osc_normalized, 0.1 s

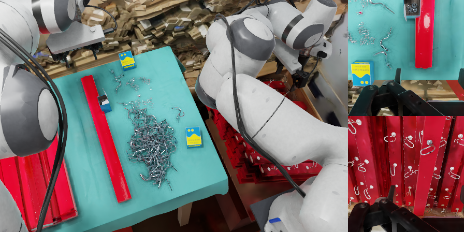R 449 -554 -93, -14 17 -97, 99 5 -14, 88. L 621 109 137, -9 -1 -100, 1 100 -1, 80. Camera -55 69 987, 43 -16 -89, -35 -94 0

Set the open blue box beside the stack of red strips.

[0.000, 0.000, 0.000, 0.000, 0.000, 0.000, -1.00, -0.067, -0.018, -0.029, -0.003, -0.007, 0.001, -0.64]
